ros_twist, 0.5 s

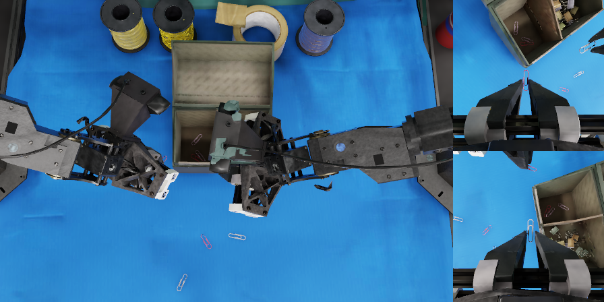R -40 -1 135, 5 58 -82, 98 -17 -6, 7. L -28 114 124, 14 -40 -91, -54 -80 26, 6. Camera -159 11 781, 23 -2 -97, 1 -100 2

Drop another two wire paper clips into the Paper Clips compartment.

right_twist: {linear: {x: 0.047, y: 0.052, z: -0.031}, angular: {x: 0.13, y: 0.05, z: -0.04}}
right_gripper: {position: 0.000}
left_twist: {linear: {x: 0.082, y: -0.049, z: 0.004}, angular: {x: -0.22, y: 0.02, z: -0.16}}
left_gripper: {position: 0.000}
